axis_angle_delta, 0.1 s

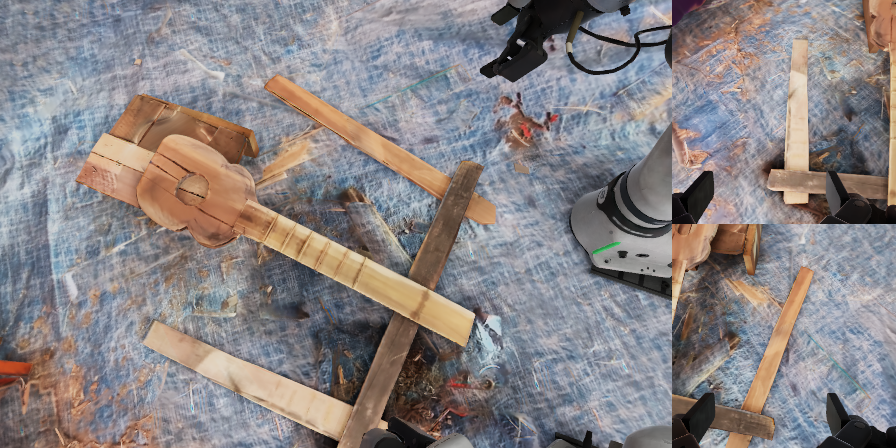R 352 -293 381, 46 1 -89, 8 -100 4, 89. L 347 311 381, 46 0 -89, -1 -100 0, 89. Camera 397 238 1000, 11 -30 -95, -94 -34 0

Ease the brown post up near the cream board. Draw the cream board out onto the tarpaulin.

right position: -0.1 7.0 -3.5; rotation: -0.01 0.00 1.00 10.8
left position: 2.6 -0.7 -3.9; rotation: 0.06 0.99 -0.12 3.1
